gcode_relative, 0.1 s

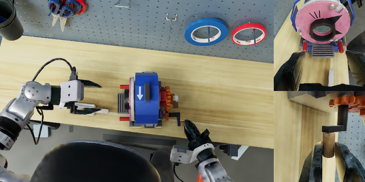R 197 -157 72, 76 45 -48, 50 7 86, 15. L 226 107 147, 15 -86 -49, -99 -15 -5, 58. Camera 105 -19 811, 23 3 -97, 14 -99 0

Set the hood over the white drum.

T1 G91 G1 X3.0 Y0.5 Z-4.0 A0.0 B0.0 C0.0 S8.8
T2 G91 G1 X0.0 Y0.0 Z0.0 A0.0 B0.0 C0.0 S59.5
